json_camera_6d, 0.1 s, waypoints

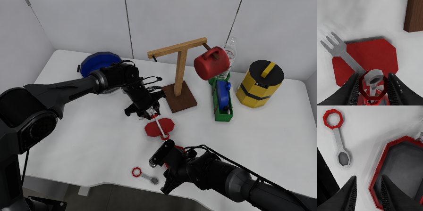R 37 203 629, -29 30 91, 62 -66 42, 25. L -20 29 719, 35 53 77, 89 -46 -9, 31. Camera 716, 0 -53 -85
{"right": {"position": [0.037, 0.203, 0.629], "rotation": [-0.727, -0.687, -0.004, 0.622, -0.660, 0.421], "gripper": 0.025}, "left": {"position": [-0.020, 0.029, 0.719], "rotation": [-0.304, -0.714, 0.631, 0.885, -0.457, -0.090], "gripper": 0.031}}

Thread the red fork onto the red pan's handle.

{"right": {"position": [0.100, 0.187, 0.601], "rotation": [-0.578, -0.816, 0.024, 0.771, -0.536, 0.345], "gripper": 0.026}, "left": {"position": [-0.007, 0.051, 0.718], "rotation": [-0.373, -0.770, 0.518, 0.889, -0.456, -0.038], "gripper": 0.024}}
